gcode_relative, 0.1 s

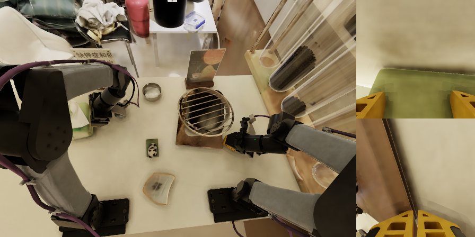R 193 -228 21, 29 58 -76, -37 -66 -65, 0. L 333 271 36, -6 68 -73, -98 -18 -8, 56. Camera 62 -1 563, 41 -9 -91, -9 -99 6

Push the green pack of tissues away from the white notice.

T1 G91 G1 X-1.1 Y2.7 Z-0.2 A0.2 B-0.1 C-0.2 S0.0
T2 G91 G1 X-0.6 Y12.4 Z0.1 A-0.3 B0.0 C0.4 S56.3
